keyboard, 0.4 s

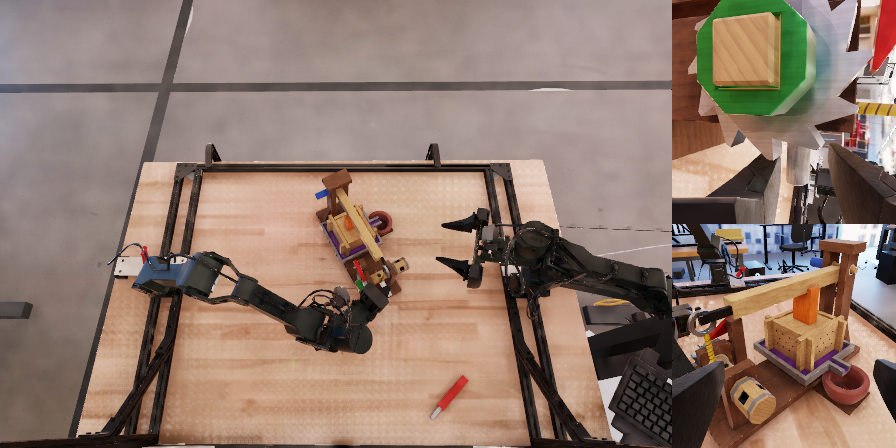R 238 862 357, -95 21 25, 26 0 97, 78. L 106 964 268, 69 31 66, 27 -95 16, 24. Camera 1043, -1 90 43, 100 1 0

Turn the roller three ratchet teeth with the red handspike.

L> w2
